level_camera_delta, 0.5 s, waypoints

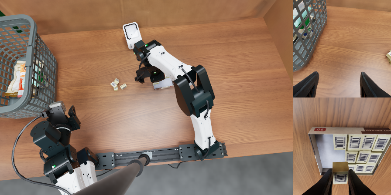R 54 757 364, 26 96 8, -20 -3 98, 19. L -334 641 159, -24 50 83, 96 0 28, 51. Camera 824, -1 95 32, 100 1 0

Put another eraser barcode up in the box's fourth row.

R506508495496502500493 L500500500500500500501
